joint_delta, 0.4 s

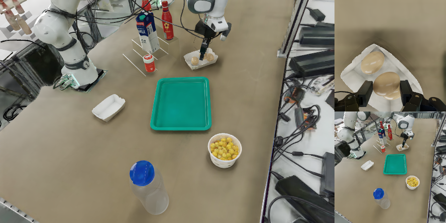R joints 19 45 10 -82 -4 115 26, 589 324 61, -20 -2 -98, 7 -100 0, 50. Camera 880 -597 728, -35 55 -76, 90 41 -12

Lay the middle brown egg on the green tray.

R499475503504508469499499
